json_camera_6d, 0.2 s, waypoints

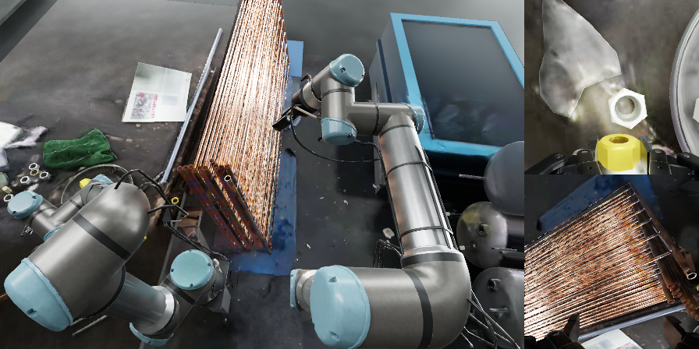R 66 -178 899, -42 18 89, -60 68 -42, 87. L -647 239 1012, -3 52 86, 28 -82 50, 45. Camera 1037, 2 -52 -86
{"right": {"position": [0.066, -0.178, 0.899], "rotation": [0.685, 0.706, 0.179, -0.595, 0.684, -0.422], "gripper": 0.087}, "left": {"position": [-0.647, 0.239, 1.012], "rotation": [-0.959, -0.255, 0.125, 0.283, -0.817, 0.502], "gripper": 0.045}}

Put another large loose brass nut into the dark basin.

{"right": {"position": [0.066, -0.178, 0.899], "rotation": [0.681, 0.712, 0.171, -0.603, 0.677, -0.421], "gripper": 0.087}, "left": {"position": [-0.687, 0.136, 0.999], "rotation": [-0.999, 0.007, -0.034, -0.023, -0.858, 0.514], "gripper": 0.005}}
